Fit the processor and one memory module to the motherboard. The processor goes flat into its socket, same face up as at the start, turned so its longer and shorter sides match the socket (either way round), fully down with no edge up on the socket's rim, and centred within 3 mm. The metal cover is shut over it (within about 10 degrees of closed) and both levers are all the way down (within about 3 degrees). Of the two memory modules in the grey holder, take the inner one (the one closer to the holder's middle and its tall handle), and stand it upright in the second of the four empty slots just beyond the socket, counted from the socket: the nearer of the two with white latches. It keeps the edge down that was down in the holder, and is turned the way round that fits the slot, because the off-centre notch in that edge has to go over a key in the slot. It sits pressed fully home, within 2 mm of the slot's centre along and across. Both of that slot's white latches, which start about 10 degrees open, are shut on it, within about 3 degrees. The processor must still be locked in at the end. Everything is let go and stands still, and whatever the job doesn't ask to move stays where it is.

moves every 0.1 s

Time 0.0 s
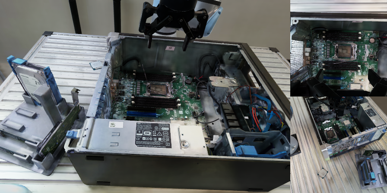C545 R516562356497599513600503501087

R495500504500499500471
R490500507500498500471
R477499518499496499471
R467499525498494499485
R454499535498492499500
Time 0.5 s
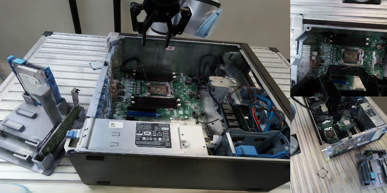C545 R507562363497599512600502507058

R449499539498491499500
R444499543498490499500
R444499543498490499500
R444499543498490499500
R444499542497490498500
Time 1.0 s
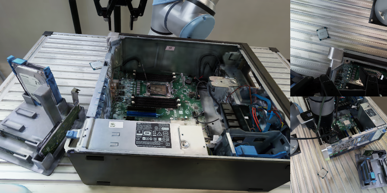C545 R479561384497600508597501524058

R445500542497489498500
R445501542497489498500
R450514538498489499500
R455527534497488499500
R472547521497488499500
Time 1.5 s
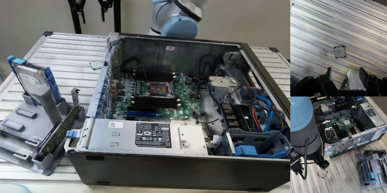C545 R459567400498600503592500540058

R485558512497489498500
R496565502498490498500
R498563501498491498500
R500558500499494499500
R501553500
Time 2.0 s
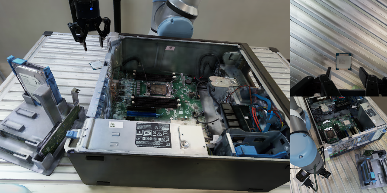C545 R456595402500600500586500552058

R501544500
R501539500
R500527500
R501518500
R500507500
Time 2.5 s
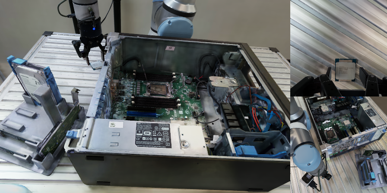C545 R457609402500600500586500552058

R501503500
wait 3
R500501500
R500502501
R500503501
R501503501
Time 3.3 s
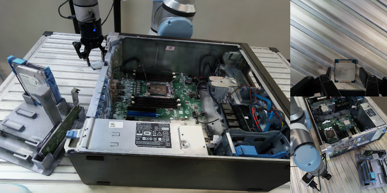C545 R457610402500600500586500552058

R500503501
R500503501
R500503500
R500502500
R500502500500500500460
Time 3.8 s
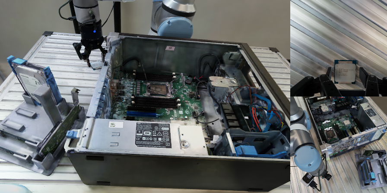C545 R457611402500600500586500552058

R500501500500500500460
R500501500500500500460
R500500500500500500460
R500498501500500500460
R499499501500500500460
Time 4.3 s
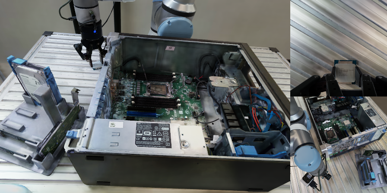C545 R457610402500600500586500552041

R500498501500500500460
hold
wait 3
R499494500500499500490
R500488500500498500490
R499472500500494500490
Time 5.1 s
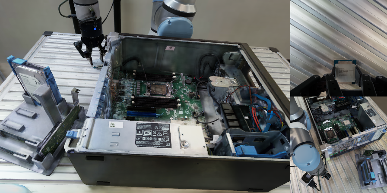C545 R457608402501600500585499553041

R499460500500490501490
R498449499500487501490
R499446499500487501490
R499452499500489500490
R499460500500491500490
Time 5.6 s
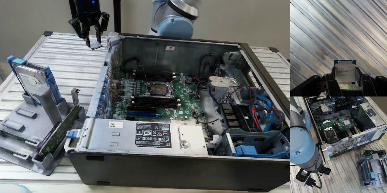C545 R457587402500600500574500568041

R499474500500494500490
R499482500500495500490
R500492500
R500496500
hold
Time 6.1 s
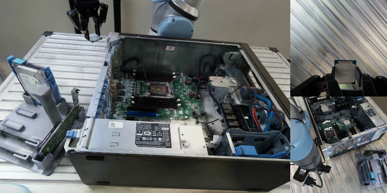C545 R457581402501600500570499572041

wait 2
R500493500500499501490
R500486500500497501490
R501468498500492500490
R503455496500488500490
R519448485500482500490
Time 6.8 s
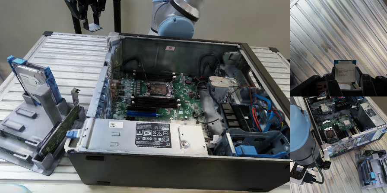C545 R458569401500600500562500579041

R534451475500479500490
R549469463500479500490
R555485459500481500490
R560498456500482500490
R561500456500482500490
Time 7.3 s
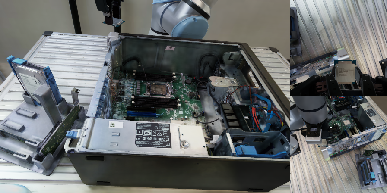C545 R481558384500600500534500594041

R560501455500482500490
R560502455500483500490
R558505457500483500490
R557508459499482500490
R547527470500486500490
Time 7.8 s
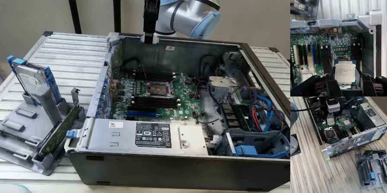C545 R507560364499600500507500600041

R539544479500491499490
R525562495
R516567502
R508565508
R506560509
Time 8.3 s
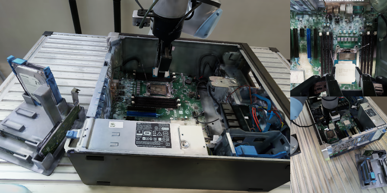C545 R516587362500600500501500600041

R504549509
R502544508
R501529505
R501521505
R501509503
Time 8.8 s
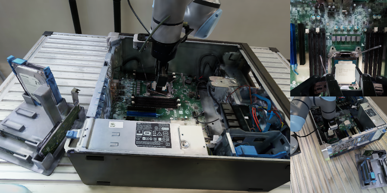C545 R517602365500600500501500600041

R501505502
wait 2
R501502501
R501502501
R500503500
R500503500
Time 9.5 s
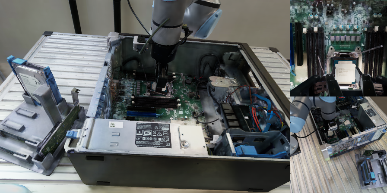C545 R517603365500600500501500600041

R500503500
R500503501
R500503500
R500503500
R500503500
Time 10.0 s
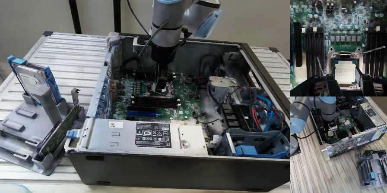C545 R517604365500600500501500600041

R501502501
hold
hold
hold
R500500500500500500514
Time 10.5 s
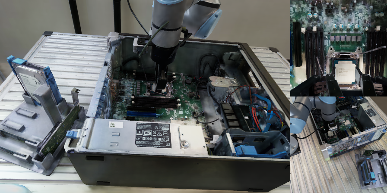C545 R517604365500600500501500600041

hold
hold
R500500500500500500496
R500492497499500500488
R500485498499500500488
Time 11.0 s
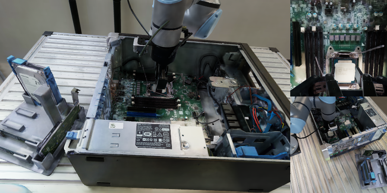C545 R517603365501600500501500600043

R500473501500498501480
R501464500500495501480
R503466497500484501480
R504475496500475500493
R506483496500469500500
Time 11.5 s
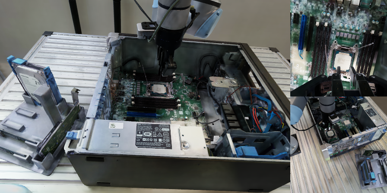C545 R519591365500600501480499598022

R506483495499470500500
R507485495499471500500
R507487496499472500500
R509489497500473501500
R510491497500473501500
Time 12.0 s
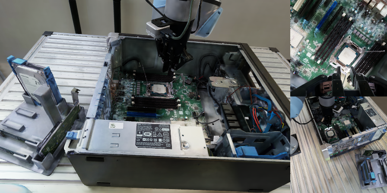C545 R523586364500600500439500579022

R511494497500472501500
R511496498499472500500
R513498499500472500500
R515499499500472500500
R518501499500468500500
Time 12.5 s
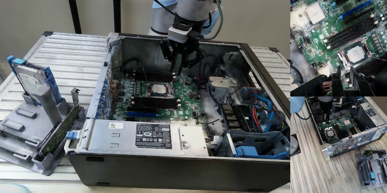C545 R530585364500600501408500540022

R519502499499466500500
R517503500499469500500
R514503501500474500500
R509502500500483500500
R506501500500489500500
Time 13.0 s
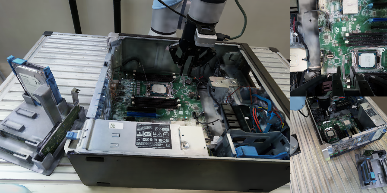C545 R536586364500600500400500505022

R502500499500495500500
hold
hold
hold
hold
R499505499
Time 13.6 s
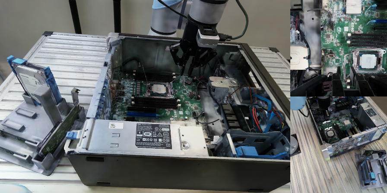C545 R537586364500600500400500501022

R499512499
R497517501
R495518502
R485508501500500500493
R478500501500500500493
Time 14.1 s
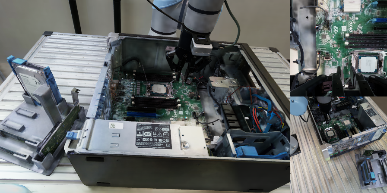C545 R533591364500600500400500501019

R473494501500500500492
R475495500
R477498499500501500511
R479501499500501501512
R479508499500500501530
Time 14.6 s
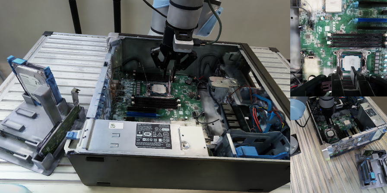C545 R523590364500600500400500502025

R478514500500500500520
R482521501500500499526
R486524501500500500515
R492521501500500500508
R494516501
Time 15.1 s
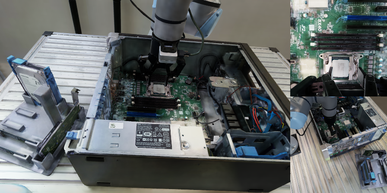C545 R516599364500600500400500501052

R497508501
R499504501
hold
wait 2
R496496501502500502500
R491492502503500504500
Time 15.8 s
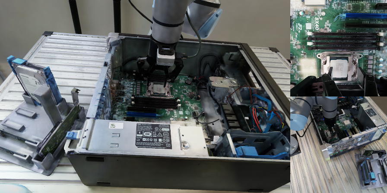C545 R514600364499600501400499502052

R479483502506501509460
R471478504507501511460
R463477505509501514460
R460480506509501514463
R469486512508501509477
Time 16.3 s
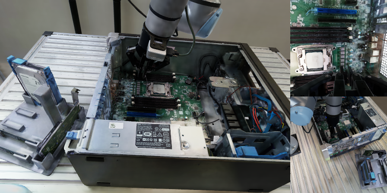C545 R500591367481597514402481502007

R478489518505501503488
R497494519502500497500
R509497517501500494500
R527500509500500490500
R534499505500500489500
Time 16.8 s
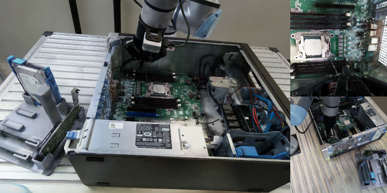C545 R503589374488598518401488501001

R539504501500500489500
R537507501500500489500
R533517499500500493500
R531524499500500496500
R524526498
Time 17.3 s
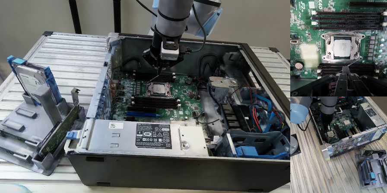C545 R518595373500599517400499501001

R519523499
R513517500
R511513501
R507508502
R505507501
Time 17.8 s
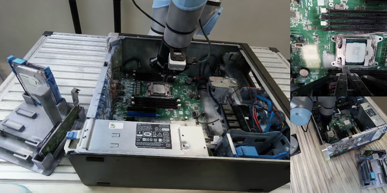C545 R523602373500599517400500501001

R502505501
R501505500
R500503501
R500502500
hold
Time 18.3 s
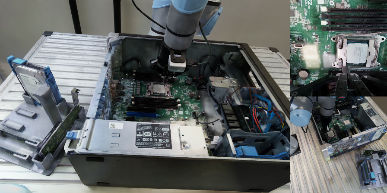C545 R524603374500598517400500501001

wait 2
R500494499
R500488498498500500500
R494477488495500500500
R488471480492500500500
R477473469492500500500
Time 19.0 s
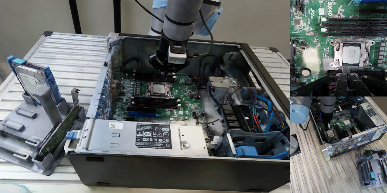C545 R521596369500599511400500501001

R470479463491500500500
R469486462492500500500
R472489466493500500500
R479503476496500500500
R482516482497500500500
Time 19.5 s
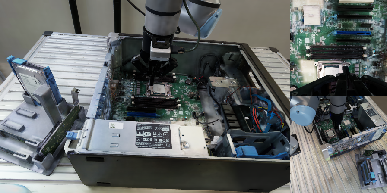C545 R509592355500600501400500501001

R489525492
R493527498
R497522501
R499517501
R500510501
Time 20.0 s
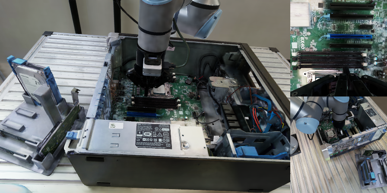C545 R507601354500600500400500501001

R500508501
R500505501
R500505501
R500503501
hold
